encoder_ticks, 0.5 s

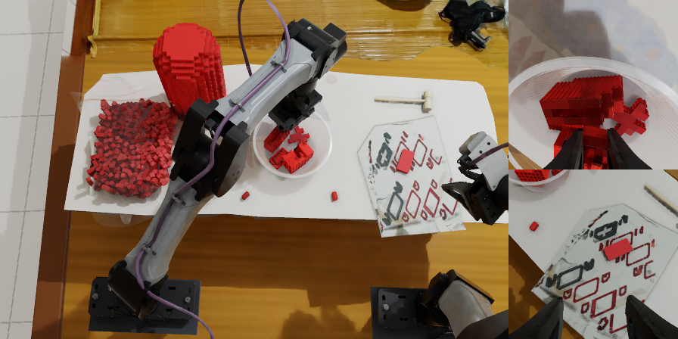R joints -34 63 50 -69 -39 -77, 210 -287 174, 44 47 -77, 72 -70 -1, 42. L joints -38 144 134 -90 -1 -84, 353 8 71, -13 12 -98, 71 -68 -17, 16. Camera -47 50 933, 33 2 -94, 4 -100 -1
1663,2770,2619,1267,1603,1176,42,1621,3684,3567,1026,2037,1096,16

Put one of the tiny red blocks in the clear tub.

1663,2770,2619,1267,1603,1176,42,1590,3640,3449,1115,2047,1039,0
